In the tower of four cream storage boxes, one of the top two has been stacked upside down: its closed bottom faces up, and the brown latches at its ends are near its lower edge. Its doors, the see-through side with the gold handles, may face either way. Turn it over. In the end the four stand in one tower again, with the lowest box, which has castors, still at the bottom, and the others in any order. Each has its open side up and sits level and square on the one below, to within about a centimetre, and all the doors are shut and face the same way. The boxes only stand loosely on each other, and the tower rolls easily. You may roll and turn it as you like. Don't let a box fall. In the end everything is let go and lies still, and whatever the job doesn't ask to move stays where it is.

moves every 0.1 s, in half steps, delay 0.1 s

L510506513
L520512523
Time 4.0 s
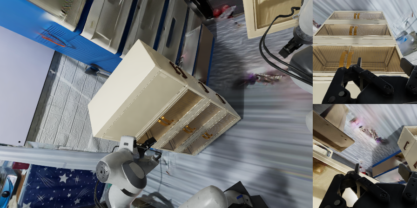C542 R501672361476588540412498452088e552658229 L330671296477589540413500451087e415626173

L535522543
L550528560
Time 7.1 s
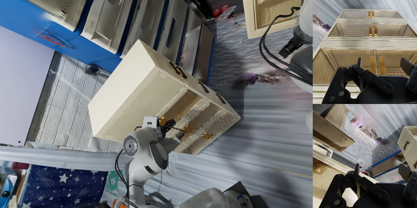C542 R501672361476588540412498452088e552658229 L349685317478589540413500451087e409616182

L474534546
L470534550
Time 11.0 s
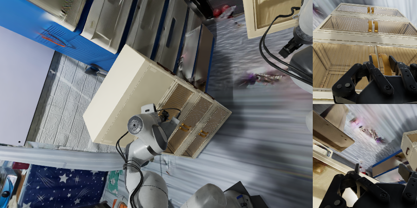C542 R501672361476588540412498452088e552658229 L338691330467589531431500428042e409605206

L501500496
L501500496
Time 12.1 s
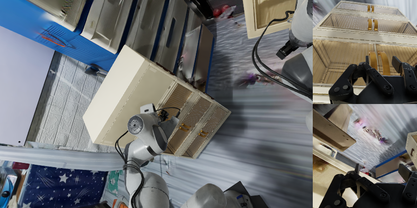C542 R500671361484589544410505456088e550658228 L338689329465588531434500425061e411606204

R504490501526540464500 L518514422495476481514
R509492502527542463500 L506524413496466473500
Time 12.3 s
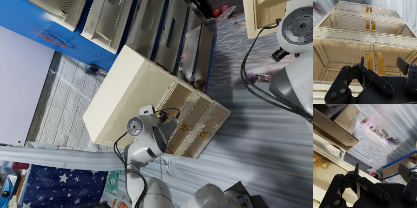C542 R498670360499587550407518467088e546658226 L339687323465589528439501421080e414609200

R512492504527542463500e450506483 L494528411496462469500
R512490504527544463500e452496487 L486530412498460468500
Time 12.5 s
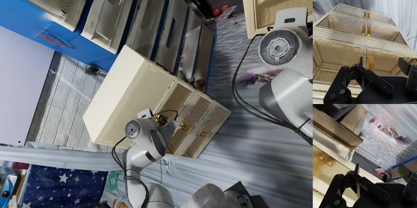C542 R498670360512583555407528477088e543659225 L338687316467592523448503415080e416611197

R510490503524544463500 L484530414498458468500
R507492501523544465500 L483530415499458466500
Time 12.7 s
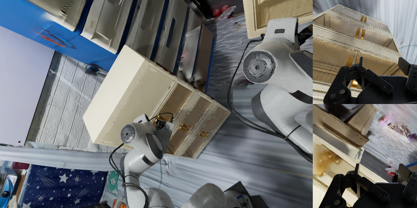C542 R498670360524577559408538489088e540659224 L335688309471594519459506409080e418612196

R506492499521544463500 L485528416501458467500
R504490501521546463460e416450502 L485528419501458467462
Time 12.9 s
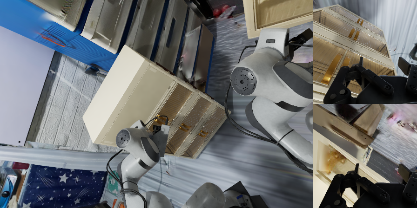C542 R498671360536571560411545500088e536659223 L333689301475596516472508404080e420613195

R501488498519548464460e405442507 L484526421501458467462
R496490499517548465460 L483526422502458468465
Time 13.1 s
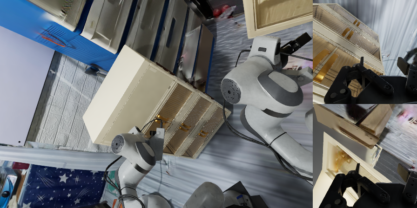C542 R499671360549563560416553513074e530657223 L330690294480597513485510402067e422614196

R491492498516548467468 L480524425502458468475
R490494500518550468478 L479524427502458468484
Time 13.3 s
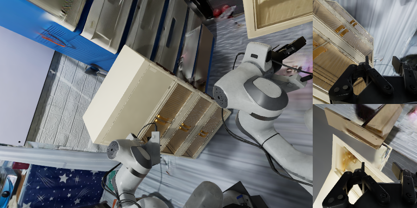C542 R498671360557558558421557521060e525655223 L328691289483598511495510401052e423614196

R489494501518550468488 L476524430502458468494
R487498500519550469500 L473522435505458468500
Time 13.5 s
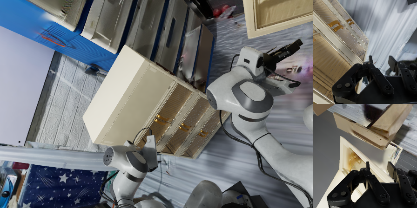C542 R498671359570549552430563535042e514652224 L325692280489599509511510401041e425615198

R484500500519550469500 L467520438505458468500
R483504502520552472500 L461518443505456468500
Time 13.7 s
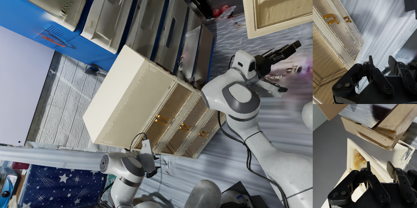C542 R498672359579541545440565546042e504651226 L323693274493599509524510403041e425614200

R482508501518552474500 L456518450503456467500
R478514503519554477500 L449518455502456468500
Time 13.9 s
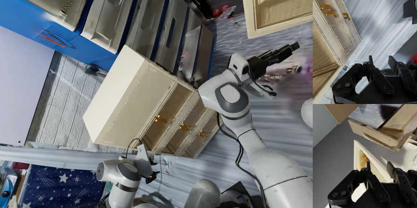C542 R497673360587532537451566556042e494651229 L320694268497600509537509408041e425613203

R475522503518554481500 L443518460502456468500
R469532504518556487500 L436520467502456468500
